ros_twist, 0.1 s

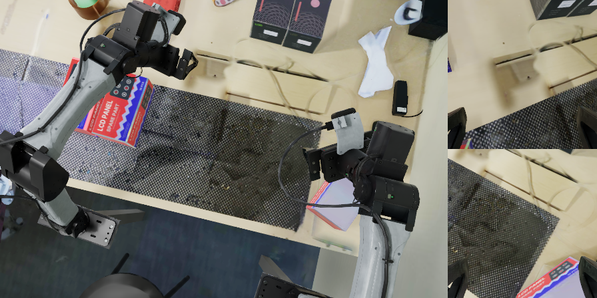R 366 -215 251, 39 39 -84, 61 -79 -8, 97. L 478 179 178, 46 -33 -82, -20 -94 27, 97. Camera 171 -45 1035, 14 5 -99, 33 -94 0

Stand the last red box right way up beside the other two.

right_twist: {linear: {x: -0.018, y: -0.075, z: -0.044}, angular: {x: 0.09, y: 0.02, z: -0.51}}
right_gripper: {position: 0.098}
left_twist: {linear: {x: 0.020, y: -0.101, z: 0.022}, angular: {x: -0.28, y: -0.32, z: -0.25}}
left_gripper: {position: 0.098}
